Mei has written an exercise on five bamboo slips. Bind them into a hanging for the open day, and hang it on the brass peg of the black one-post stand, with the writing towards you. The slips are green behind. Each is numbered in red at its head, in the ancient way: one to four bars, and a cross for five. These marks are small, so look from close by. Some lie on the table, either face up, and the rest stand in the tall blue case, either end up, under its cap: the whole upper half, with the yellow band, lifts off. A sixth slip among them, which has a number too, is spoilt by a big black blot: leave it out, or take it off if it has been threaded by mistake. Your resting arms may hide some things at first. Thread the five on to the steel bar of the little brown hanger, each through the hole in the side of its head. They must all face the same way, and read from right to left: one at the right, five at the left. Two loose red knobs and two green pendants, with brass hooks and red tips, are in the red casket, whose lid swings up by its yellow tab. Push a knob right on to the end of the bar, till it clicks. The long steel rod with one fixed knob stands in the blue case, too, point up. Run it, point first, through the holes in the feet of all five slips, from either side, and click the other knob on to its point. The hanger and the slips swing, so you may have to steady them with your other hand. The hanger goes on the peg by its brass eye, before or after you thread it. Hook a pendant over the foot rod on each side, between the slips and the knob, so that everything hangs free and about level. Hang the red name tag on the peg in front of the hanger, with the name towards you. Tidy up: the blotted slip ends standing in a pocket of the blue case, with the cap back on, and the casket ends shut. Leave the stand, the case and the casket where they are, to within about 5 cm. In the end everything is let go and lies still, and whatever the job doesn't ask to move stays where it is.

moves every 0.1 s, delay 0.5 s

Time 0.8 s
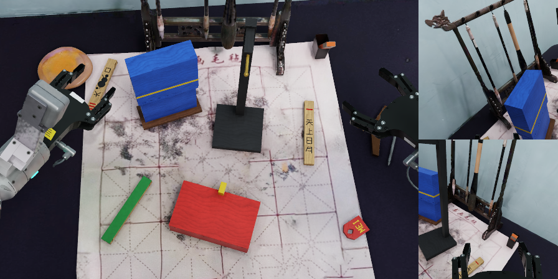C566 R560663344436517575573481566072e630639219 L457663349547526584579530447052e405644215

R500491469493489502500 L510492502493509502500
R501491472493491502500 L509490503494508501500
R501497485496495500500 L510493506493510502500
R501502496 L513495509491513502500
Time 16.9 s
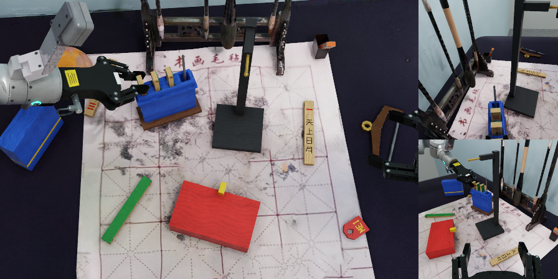C566 R561655320417525549551500586072e642621213 L474673353581549532535503406018e412626253

hold
hold
R485498496500494500460 L500486500
R470496493500487500460 L500472500
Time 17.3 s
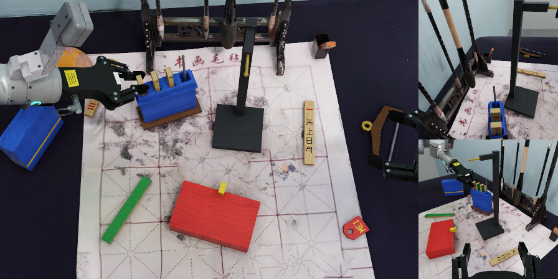C566 R561655320417525549551500586072e642621213 L474673353581549532535503406018e412626253

R473494496501488501469 L499471501
R475493499502489501488 L499470501
R471495496501488501500 L499466500
R472493496501489501500 L499464501
R471493496501488501500 L499465501
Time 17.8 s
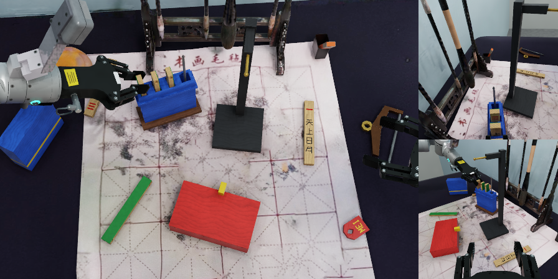C566 R557656318414526543545501589051e641622215 L474670353581550531535502406018e411625253

R469494495500486501500 L499463501
R471494497500488501500 L499465501
R473493498501489501500 L501480486501501497490
R472494496501488501500 L503493471501501495490
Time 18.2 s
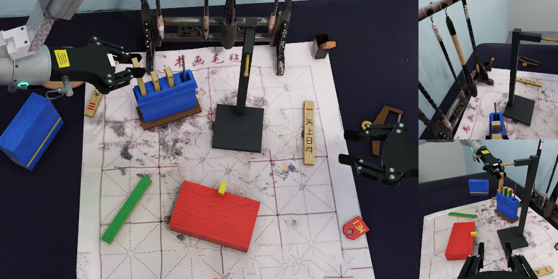C566 R546654316407525528528500596030e637629223 L474658353581550531535502406018e408621252

R471494495501488500500 L503502463501502495490
R481496498500493500500 L502502476500502497490
R481496498500493501500 L508501479500502496490
R476497495500489500500e489496525 L516498474501502493490
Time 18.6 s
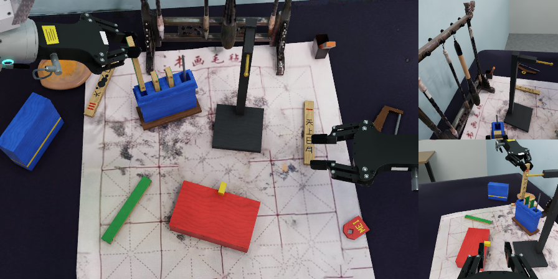C566 R534653313404525510510500599030e631634233 L475645352582549531534503406018e406617251

R471495494501487501500e486493531 L518500468502503492490
R483496498501493500500 L510501479501502495490
R493497500 L512501480500502495490
R498499500 L519497476501502492490
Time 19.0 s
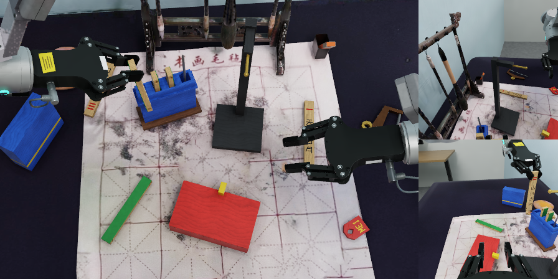C566 R525652311403525497496500600030e625637242 L477644341585543530532502405018e400619243

L523499471502504491490
Re506490504 L513501481501503495490
Re507488505 L514501482500502494490
L519497478502503491490
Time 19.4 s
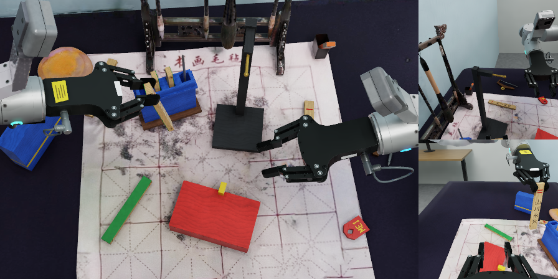C566 R517651309404525485484500599030e621635249 L483644331590534528529501404018e397622236

L521500474502504490490
L513500484500502493490
L511500487500502495490
Re504492503 L512498487501502494490
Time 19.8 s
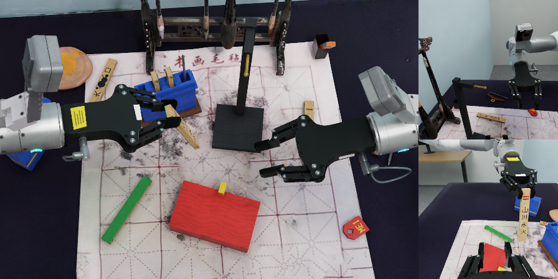C566 R517651309404525485484500599030e621634250 L491643323594524525525501403018e397624232

Re505490504 L512499487501502494490
L510500490500502496490
L508500492500502497490
L506499493500501497490
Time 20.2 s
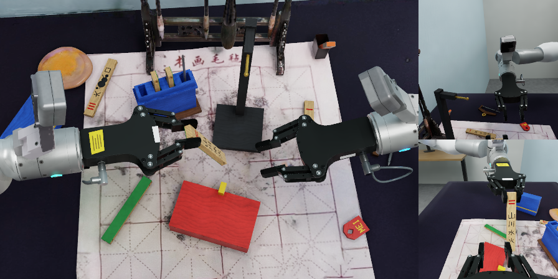C566 R517651309404525485484500599030e622632251 L498642315597512521521500402018e397627229

L506500493500501497490
L506499494500501497490
Re503492503 L506499494500501497490
Re504491504 L505499495
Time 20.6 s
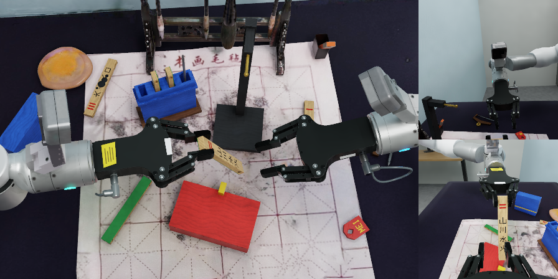C566 R517651309404525485484500599030e623630251 L502642311598506519519501402018e398629228

L503500497
hold
hold
hold
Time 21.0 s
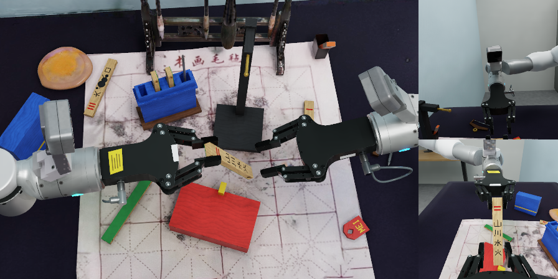C566 R517651309404525485484500599030e624630252 L504641309598501517517501401018e398631228

R493501500
R487503499
R486504498
R488503498499499501500
